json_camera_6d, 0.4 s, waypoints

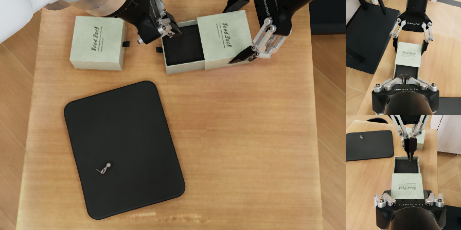R 89 -122 731, -53 32 78, -16 -95 28, 78. L 7 -127 698, 44 12 89, 30 91 -28, 5. Camera 1160, -4 -28 -96
{"right": {"position": [0.089, -0.122, 0.731], "rotation": [-0.832, -0.022, -0.555, -0.163, -0.946, 0.281], "gripper": 0.078}, "left": {"position": [0.007, -0.127, 0.698], "rotation": [0.843, -0.393, -0.368, 0.305, 0.912, -0.276], "gripper": 0.005}}

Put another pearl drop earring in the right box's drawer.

{"right": {"position": [0.089, -0.122, 0.731], "rotation": [-0.832, -0.023, -0.555, -0.162, -0.946, 0.281], "gripper": 0.071}, "left": {"position": [0.008, -0.123, 0.714], "rotation": [0.841, -0.398, -0.366, 0.309, 0.909, -0.279], "gripper": 0.000}}
